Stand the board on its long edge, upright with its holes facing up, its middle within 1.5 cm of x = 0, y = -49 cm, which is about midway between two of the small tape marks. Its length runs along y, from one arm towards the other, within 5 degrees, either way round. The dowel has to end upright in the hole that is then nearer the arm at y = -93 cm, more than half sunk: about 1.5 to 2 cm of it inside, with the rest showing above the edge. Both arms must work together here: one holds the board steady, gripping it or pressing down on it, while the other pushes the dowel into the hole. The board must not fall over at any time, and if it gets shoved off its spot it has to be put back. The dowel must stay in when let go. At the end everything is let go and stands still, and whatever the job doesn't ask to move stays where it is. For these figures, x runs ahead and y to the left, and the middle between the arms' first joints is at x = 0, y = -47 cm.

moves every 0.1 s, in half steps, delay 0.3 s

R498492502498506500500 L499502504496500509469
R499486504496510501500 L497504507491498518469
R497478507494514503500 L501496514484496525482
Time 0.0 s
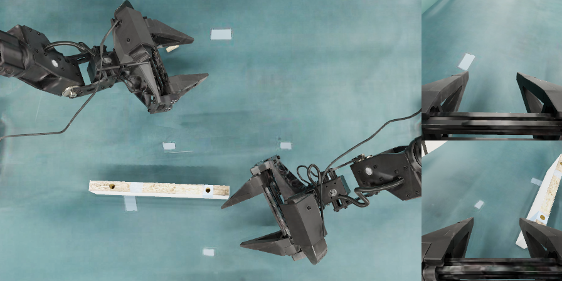C578 R509687255415542468456479588061 L496687325585543530535496406061

R497468505493514505500 L504490522481494530500
R494462511491518506500 L505488526482494534500
R495462515491520504500 L505488526482496536500
R493468520490522502500 L507486525480496536500
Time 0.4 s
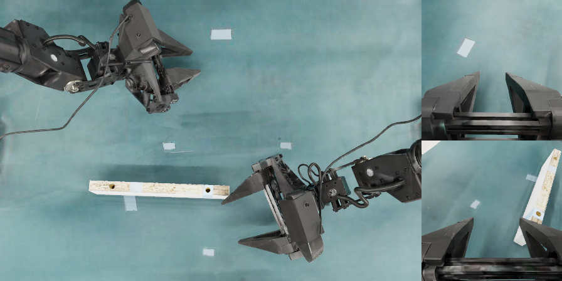C578 R508686257413542474464483592061 L494691325576560526537493407031

R492474522488522502500 L507484525480496536500
R492480522490522502500 L507484525482496536500
R488480525490524502500 L504488524482496536500
R486478521490524502500 L502492524483496538500
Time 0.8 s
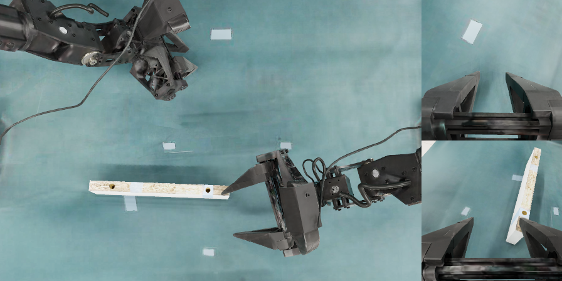C578 R507683261410541483477488597061 L492693328557580518542491410031

R486478521488522502500 L502494524483496538500
R485476517488520502500 L504492524483498538500
R485478515491518504500 L502492524483498538500
R486476513491516504500 L502490524483496538500
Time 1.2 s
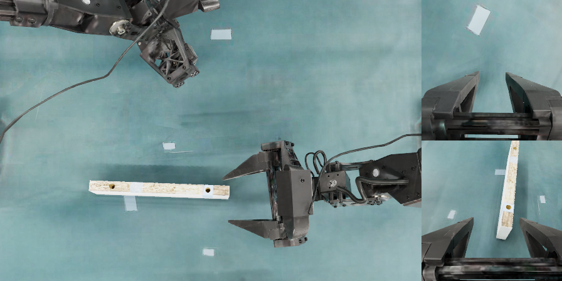C578 R506684267410543495492494599061 L491694330535593508546490412031

R486478511493514503500 L503488526483496538500
R489478504495508505500 L502488524483496540500
R489478498497502507500 L502488524483498540500
R491480496 L502488524483498538500
